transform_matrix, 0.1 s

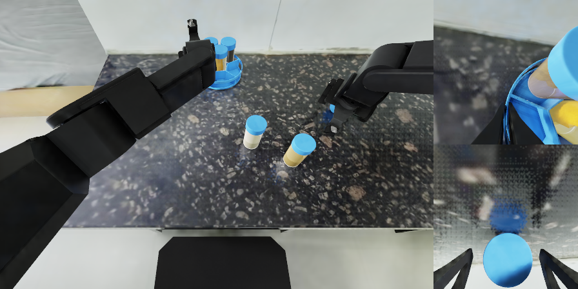R 600 -340 28, 46 -32 -83, 58 82 0, 79. L 754 89 37, 65 13 -75, 19 -98 0, 5. Base. Camera 219 25 458, 50 0 -87, 0 -100 0
right matrix: -0.677 0.576 0.458 0.600 0.478 0.817 -0.321 -0.340 -0.559 0.002 -0.829 0.028; gripper: 0.079
left matrix: 0.735 0.193 0.650 0.754 0.142 -0.981 0.131 0.089 0.664 -0.004 -0.748 0.037; gripper: 0.005
base: 0.000 0.000 0.000

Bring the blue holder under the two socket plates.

right matrix: -0.678 0.576 0.457 0.599 0.478 0.817 -0.321 -0.340 -0.559 0.001 -0.829 0.026; gripper: 0.080
left matrix: 0.735 0.193 0.650 0.754 0.142 -0.981 0.131 0.089 0.664 -0.004 -0.748 0.038; gripper: 0.000
